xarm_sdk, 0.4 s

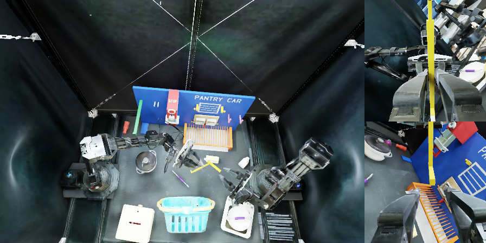R 1 -172 249, 61 79 -8, 62 -41 67, 33. L 11 -60 313, -64 -76 11, -62 43 -66, 7. Camera -231 66 1244, 45 -4 -89, 1 -100 5
right.set_servo_cartesian([0.5, -171.8, 249.1, 96.6, -47.9, 137.4])
right.set_gripper_position(465)
left.set_servo_cartesian([11.1, -60.3, 313.0, -80.3, -47.8, 132.4])
left.set_gripper_position(97)

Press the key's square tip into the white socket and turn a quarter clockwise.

right.set_servo_cartesian([10.8, -153.4, 250.9, 98.1, -47.6, 134.9])
right.set_gripper_position(469)
left.set_servo_cartesian([11.1, -60.3, 313.0, -80.2, -47.9, 132.5])
left.set_gripper_position(0)
